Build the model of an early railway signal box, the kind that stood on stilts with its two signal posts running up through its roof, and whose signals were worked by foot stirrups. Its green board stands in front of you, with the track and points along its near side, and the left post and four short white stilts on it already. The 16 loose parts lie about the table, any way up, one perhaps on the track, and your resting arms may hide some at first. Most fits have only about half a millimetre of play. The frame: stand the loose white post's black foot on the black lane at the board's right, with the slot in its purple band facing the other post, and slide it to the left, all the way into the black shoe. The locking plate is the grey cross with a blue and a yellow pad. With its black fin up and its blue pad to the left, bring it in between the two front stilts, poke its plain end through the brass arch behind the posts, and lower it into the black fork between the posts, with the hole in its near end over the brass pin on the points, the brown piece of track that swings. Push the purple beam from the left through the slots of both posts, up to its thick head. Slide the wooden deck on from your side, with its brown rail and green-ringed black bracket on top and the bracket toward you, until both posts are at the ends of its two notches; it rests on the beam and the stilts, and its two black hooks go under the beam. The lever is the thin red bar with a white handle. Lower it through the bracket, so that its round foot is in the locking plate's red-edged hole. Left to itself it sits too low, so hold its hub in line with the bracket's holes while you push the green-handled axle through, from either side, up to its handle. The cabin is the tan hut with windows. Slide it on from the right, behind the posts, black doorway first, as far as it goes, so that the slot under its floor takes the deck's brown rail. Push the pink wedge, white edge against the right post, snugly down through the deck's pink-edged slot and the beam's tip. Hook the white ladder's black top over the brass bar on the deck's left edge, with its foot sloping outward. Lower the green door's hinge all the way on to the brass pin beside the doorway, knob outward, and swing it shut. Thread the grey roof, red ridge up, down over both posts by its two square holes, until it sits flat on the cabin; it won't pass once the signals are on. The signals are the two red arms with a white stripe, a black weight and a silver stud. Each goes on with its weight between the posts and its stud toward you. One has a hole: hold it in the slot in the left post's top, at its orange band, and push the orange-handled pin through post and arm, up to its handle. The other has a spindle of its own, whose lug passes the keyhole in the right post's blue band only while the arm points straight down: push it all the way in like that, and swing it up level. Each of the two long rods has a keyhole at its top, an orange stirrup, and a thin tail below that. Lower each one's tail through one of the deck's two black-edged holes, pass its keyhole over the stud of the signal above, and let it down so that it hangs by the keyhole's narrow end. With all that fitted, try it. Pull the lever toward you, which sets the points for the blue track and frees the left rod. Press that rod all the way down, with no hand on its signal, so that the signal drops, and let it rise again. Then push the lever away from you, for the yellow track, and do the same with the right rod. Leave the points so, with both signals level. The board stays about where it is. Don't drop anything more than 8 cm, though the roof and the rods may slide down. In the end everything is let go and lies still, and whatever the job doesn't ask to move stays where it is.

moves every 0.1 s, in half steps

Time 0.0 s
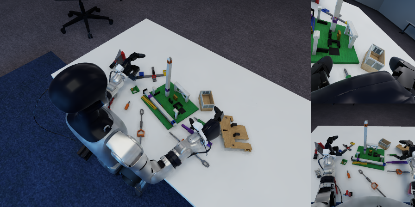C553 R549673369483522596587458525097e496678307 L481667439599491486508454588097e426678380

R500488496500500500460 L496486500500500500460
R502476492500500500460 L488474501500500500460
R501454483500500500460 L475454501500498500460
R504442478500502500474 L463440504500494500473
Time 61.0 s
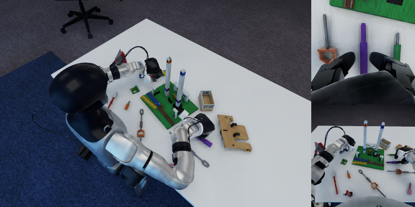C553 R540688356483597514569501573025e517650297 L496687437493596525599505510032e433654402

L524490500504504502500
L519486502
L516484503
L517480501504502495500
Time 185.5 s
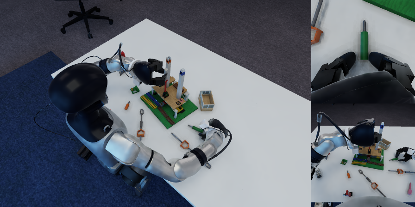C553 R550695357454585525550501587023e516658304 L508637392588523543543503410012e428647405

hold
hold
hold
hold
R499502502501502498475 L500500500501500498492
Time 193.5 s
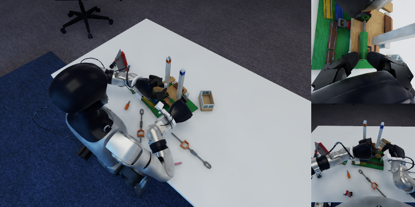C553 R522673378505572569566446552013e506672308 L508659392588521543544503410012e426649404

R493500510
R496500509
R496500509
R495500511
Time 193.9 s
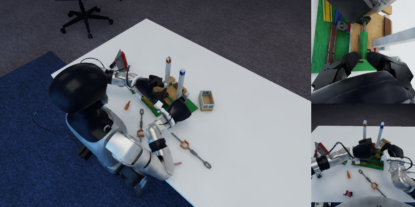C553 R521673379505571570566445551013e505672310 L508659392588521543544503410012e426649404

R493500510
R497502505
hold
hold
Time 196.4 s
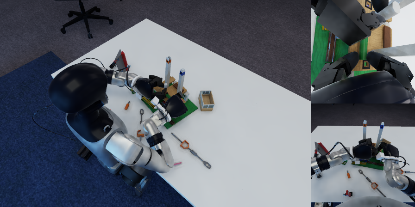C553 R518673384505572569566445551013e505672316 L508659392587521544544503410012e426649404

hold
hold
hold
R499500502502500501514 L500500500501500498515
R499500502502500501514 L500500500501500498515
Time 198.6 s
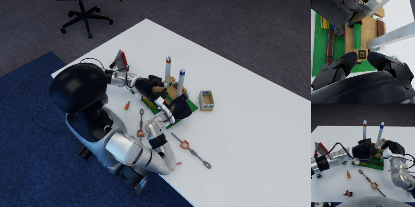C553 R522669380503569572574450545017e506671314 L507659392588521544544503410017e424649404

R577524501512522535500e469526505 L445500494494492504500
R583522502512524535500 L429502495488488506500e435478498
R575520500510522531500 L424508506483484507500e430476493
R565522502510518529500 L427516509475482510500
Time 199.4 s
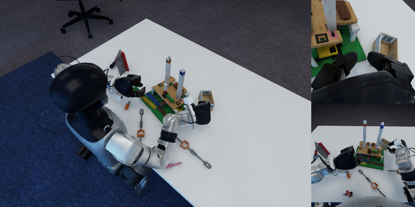C553 R545676381498560580595477520017e503673320 L483664398573539557563494423017e403641400

R549516504509514524500 L440522520478480509500
R551518504510516525500 L434524522475478510500
R547516504509514522500 L437526521477480511500
R548518505509514524500 L437526521477480511500
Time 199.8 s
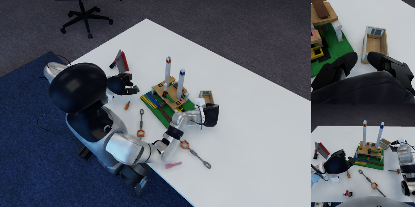C553 R554679381498555583599490509017e505670325 L472667403563550560573490432017e396636396

R550516506510514525500 L432530523477478511500
R546516506509512524500 L434528522477478511500
R527512504507506514500 L434528522475478510500
R509506504 L431532525474476512500
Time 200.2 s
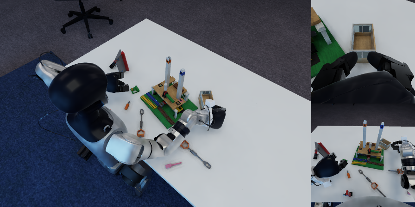C553 R560681381498551586600502501017e507667329 L461670408552560561582487444017e392630392

R502496505 L433532524476476513500
R499494506 L430534526477476516500
R497494505 L425534526475476515500
R497492505 L426536525475476515500
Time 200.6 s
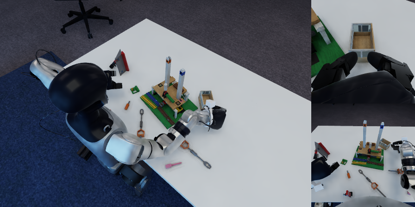C553 R561682381498551586600503501017e507667329 L451674413540570559589487456017e391625390

R497494505 L424536524475476515500
R498494504 L424534526475476515500
R501494503 L426534525477476516500
R501496503 L447526514483482512500
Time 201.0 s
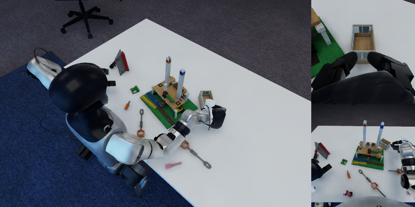C553 R560681382497551586600502502017e507667329 L441678418528579555594488469017e391623388

L453522511484484510500
L453520511487486509500
L453522511486486511500
L456520508489486510500
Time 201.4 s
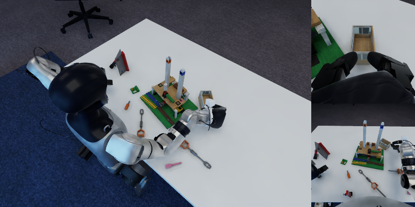C553 R560681382498550586600501502017e507666329 L436680420523583551596489475017e391622388

L462516506489488508500
L464514505491490509500
L466514506491490509500
L466514506492490507500
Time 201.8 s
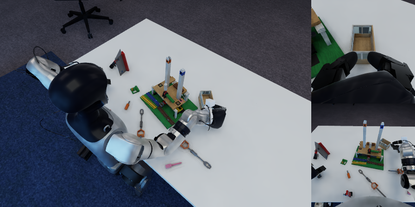C553 R560681382498551586600502502017e507666329 L433681422519585549597490479017e391622388

L466514506492490507500
L470514503492492507500
L476512500493494506500
L481510498496494505500
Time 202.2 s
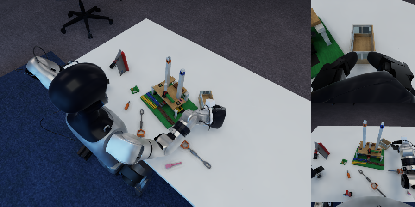C553 R560681382498551586600502502017e507666329 L431682423517586548598491481017e391622388

L482510496496494505500
L484510497496494505500
L484510497496496505500
L487506498
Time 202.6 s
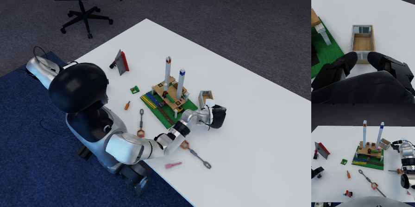C553 R560681382498551586600502502017e507666329 L430683423516587547598492483017e391622388

L491504500
L496502500
hold
hold
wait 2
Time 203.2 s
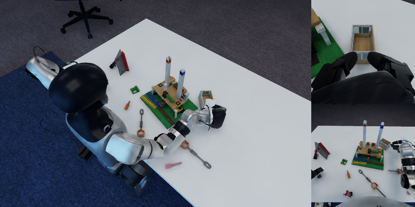C553 R560681382498551586600502502017e507666329 L429683422515587547598492483017e391622388

R500500500500500500540
R500500500498500499540
R500500500500500500540
R500500500500500500533
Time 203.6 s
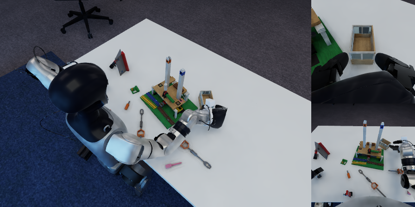C553 R560681382498551586600501502050e507666329 L429683423515587547598492483017e391622388

R499506511499500502525
R499510520499500502517
R499512521499500502512
R498512519500500500508
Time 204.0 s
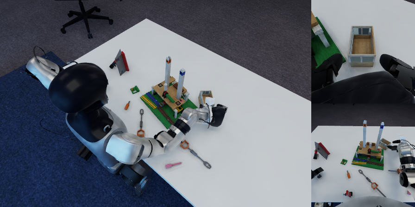C553 R561682385498551586600502502065e507665331 L429683423515587547598492483017e391622388

R499512517500500500507
R497510516500500500506
R497508516500500500505
R497508516500500500505
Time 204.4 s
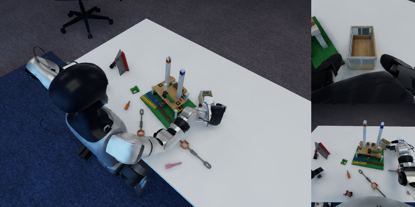C553 R561684387498552586600502501067e507664333 L429683423515587547598492483017e391622388

R498506514
R498504508
R497502505
R498500504
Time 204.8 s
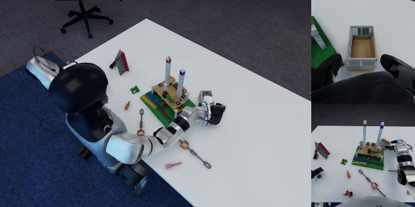C553 R561685388498552585600502501067e507664334 L429683423515587547598492483017e391622388

R498500504
R496498505
R498498504
hold
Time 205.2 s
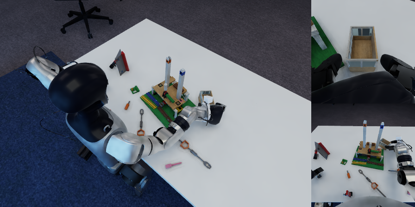C553 R560684388498551586600502501067e507664334 L429683423515587547598492483017e391622388

hold
hold
hold
R498502499500500500460
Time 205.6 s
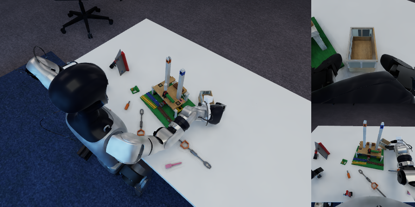C553 R560684389498551586600501502063e507664334 L429683423515587547598492483017e391622388

R498502499500500500460
R500502500500500500460
R500502500500500500460
R500502500500500500460
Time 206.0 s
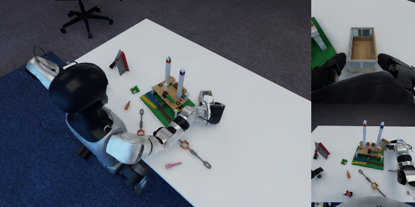C553 R560684389498551586600501502053e507664334 L429683423515587547598492483017e391622388

R500502500500500500460
hold
hold
hold
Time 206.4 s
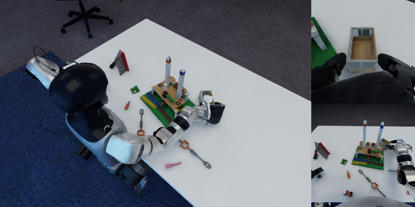C553 R560684389498551586600501502053e507664334 L429683423515587547598492483017e391622388

hold
R499482497
R499462497
R498444499
R502434501
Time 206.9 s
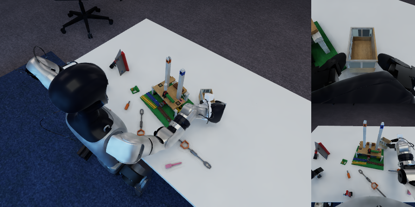C553 R560679388497551586600503501053e508663334 L429683423515587547598492483017e391622388

R502452501
R503476499
R503488499
R503488499
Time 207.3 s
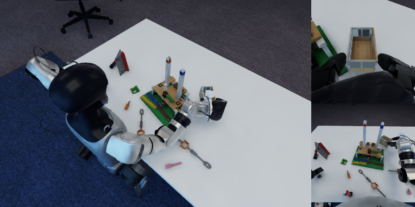C553 R560676388497551586600503501053e508661334 L429683423515587547598492483017e391622388

R503488499
R504488500
R502492501
R502494501
